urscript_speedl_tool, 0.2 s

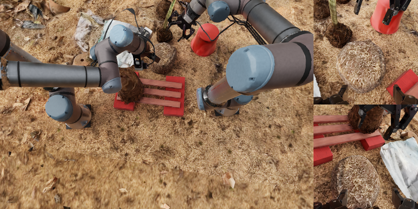R 82 798 615, -55 81 -19, -75 -37 56, 77. L -30 808 495, 35 90 27, 74 -9 -67, 78. Camera 978, -1 96 27, 100 1 0

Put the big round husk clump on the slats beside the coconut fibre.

speedl(in_tool([0.010, -0.099, 0.025, -0.23, -0.28, 1.08]), a=5) # right
rq_move(29) # right
speedl(in_tool([0.025, -0.118, 0.039, -0.40, -0.15, 0.93]), a=5) # left
rq_move(28) # left
